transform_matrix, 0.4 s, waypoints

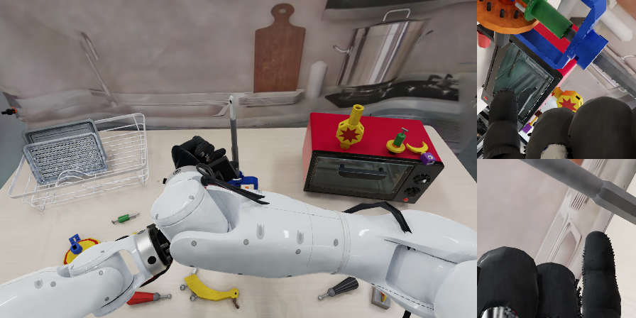R 489 26 289, 49 -71 -50, -82 -57 0, 27, tips -7 -136 193, 1 -174 188, -4 -127 90, 6 -125 86, 10 -127 69. L 394 51 176, 47 -29 -84, 49 -71 51, 49, tips -40 128 192, -31 184 187, -11 134 94, -1 132 80, 10 126 67. Camera 95 -10 697, 69 2 -72, 0 -100 -3
right matrix: 0.283 -0.824 0.490 0.489 -0.412 -0.566 -0.714 0.026 0.866 0.000 -0.500 0.289; gripper: 0.027; thumb: -0.007 -0.136 0.193; index: 0.001 -0.174 0.188; middle: -0.004 -0.127 0.090; ring: 0.006 -0.125 0.086; little: 0.010 -0.127 0.069
left matrix: 0.740 0.486 0.465 0.394 0.646 -0.707 -0.288 0.051 0.189 0.513 -0.837 0.176; gripper: 0.049; thumb: -0.040 0.128 0.192; index: -0.031 0.184 0.187; middle: -0.011 0.134 0.094; ring: -0.001 0.132 0.080; little: 0.010 0.126 0.067

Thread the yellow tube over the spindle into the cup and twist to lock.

right matrix: 0.254 -0.814 0.522 0.455 -0.575 -0.561 -0.595 0.026 0.778 -0.149 -0.611 0.312; gripper: 0.029
left matrix: 0.740 0.487 0.465 0.394 0.646 -0.707 -0.288 0.051 0.188 0.514 -0.837 0.176; gripper: 0.050; thumb: -0.039 0.128 0.192; index: -0.030 0.184 0.187; ring: -0.001 0.132 0.079
